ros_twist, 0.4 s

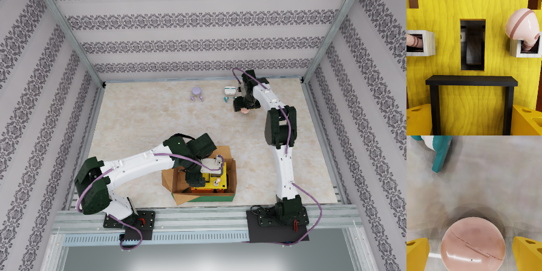R 535 -213 20, 24 5 -97, 16 -99 -1, 70. L 142 14 139, 2 -27 -96, -100 4 -3, 61. Camera -151 2 956, 49 0 -87, -2 -100 -1

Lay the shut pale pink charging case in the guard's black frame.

right_twist: {linear: {x: 0.000, y: 0.000, z: 0.000}, angular: {x: 0.00, y: 0.00, z: 0.00}}
right_gripper: {position: 0.070}
left_twist: {linear: {x: 0.000, y: 0.001, z: -0.004}, angular: {x: 0.01, y: 0.02, z: 0.00}}
left_gripper: {position: 0.021}
